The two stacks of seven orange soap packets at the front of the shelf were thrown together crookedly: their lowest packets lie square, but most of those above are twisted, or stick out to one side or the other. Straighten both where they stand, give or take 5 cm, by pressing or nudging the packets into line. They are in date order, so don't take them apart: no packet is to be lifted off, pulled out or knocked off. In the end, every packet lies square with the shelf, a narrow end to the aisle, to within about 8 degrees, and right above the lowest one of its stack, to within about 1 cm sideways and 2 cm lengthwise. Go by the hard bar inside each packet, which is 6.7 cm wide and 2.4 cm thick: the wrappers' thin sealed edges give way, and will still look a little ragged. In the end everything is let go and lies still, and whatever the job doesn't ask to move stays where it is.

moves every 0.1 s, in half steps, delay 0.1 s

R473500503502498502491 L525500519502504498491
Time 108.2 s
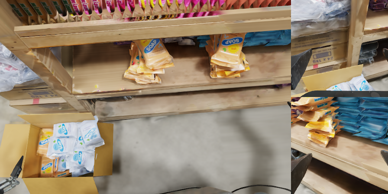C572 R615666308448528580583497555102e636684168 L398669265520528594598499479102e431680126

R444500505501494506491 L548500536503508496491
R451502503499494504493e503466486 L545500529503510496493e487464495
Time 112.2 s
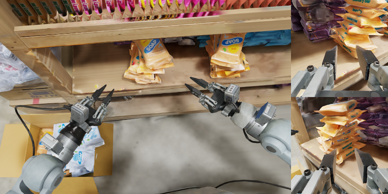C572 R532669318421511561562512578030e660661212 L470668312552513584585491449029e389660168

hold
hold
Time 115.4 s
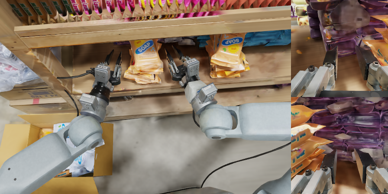C572 R519677353459513590591505541028e637643279 L474677349525513596597495475028e385647221

R505530505492502498500 L501530504492500500500
R502530502494500499500 L502530502492500498500
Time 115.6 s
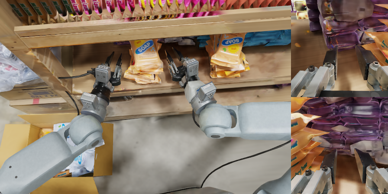C572 R519681353460516590592506540028e637644279 L474681350525516595597494475028e385647222

R502530502494500499500 L504530501494500499500
R502524502 L502526502496500501500
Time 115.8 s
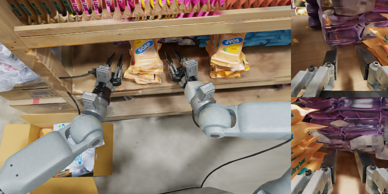C572 R519684353460518590592507540028e637644279 L474683350526518595597493475028e386648223

R502518502496500499500 L502520502496500501500
R502516502 L502516502
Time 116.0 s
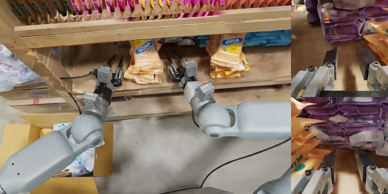C572 R519685354460519589592507540028e636645279 L475686350526519595597493475028e386648224

R502514500496500499500 L502514500496500499500
R502514500 L500514500
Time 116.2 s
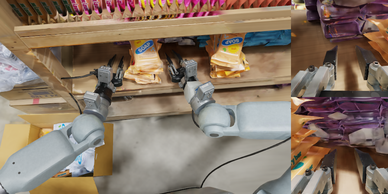C572 R519687354460521589592507540028e636645279 L475687350526520595597493475028e386648224

R502512500496500499500 L500512502
R502514502 L502514502498500500500
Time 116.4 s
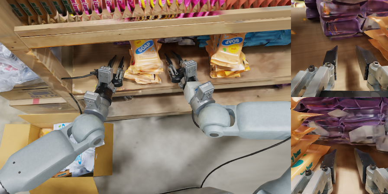C572 R519688354460522589591508540028e636645279 L475688350526521594597492475028e386648225

R502510502 L502512500
R502506502 L500506500
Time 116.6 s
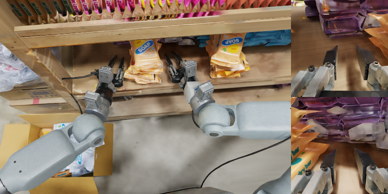C572 R520689354460522589592508539028e636645279 L475689350526521594597492475028e386648225

hold
hold
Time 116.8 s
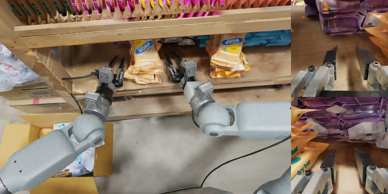C572 R520689354460522589592508539028e636645280 L475689350526522594597492475028e386648226

hold
R480504496 L528504501498500502500
R461504492 L559504501
R467500492 L553498498
